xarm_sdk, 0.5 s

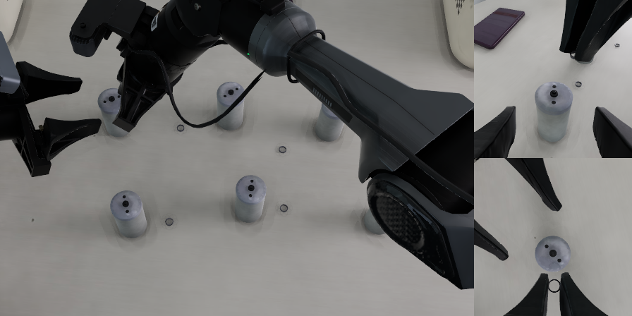R 401 96 110, 17 46 -87, 95 -33 1, 12. L 390 163 81, 39 -83 -41, -90 -43 1, 61. Camera -2 -6 701, 46 -3 -89, -1 -100 3
right.set_servo_cartesian([401.5, 96.4, 110.3, 179.5, -29.3, 71.2])
right.set_gripper_position(99)
left.set_servo_cartesian([390.4, 162.9, 81.1, 179.0, -66.1, -63.5])
left.set_gripper_position(524)

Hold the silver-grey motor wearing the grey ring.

right.set_servo_cartesian([410.8, 120.0, 96.5, 179.4, -29.3, 71.4])
right.set_gripper_position(92)
left.set_servo_cartesian([407.7, 128.6, 42.6, 178.9, -66.1, -63.6])
left.set_gripper_position(533)
